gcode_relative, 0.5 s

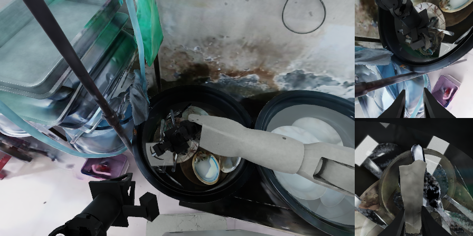R 434 86 786, 1 41 -91, 84 50 23, 18. L 251 174 1054, 66 -25 -71, -75 -11 -66, 21. Base. Head -3 60. Camera 166 58 1511, 49 -2 -87, -3 -100 0

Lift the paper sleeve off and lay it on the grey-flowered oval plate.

T1 G91 G1 X29.8 Y-62.6 Z35.1 A-4.4 B-2.1 C3.2 S13.2
T2 G91 G1 X0.0 Y0.0 Z0.0 A0.0 B0.0 C0.0 S21.7
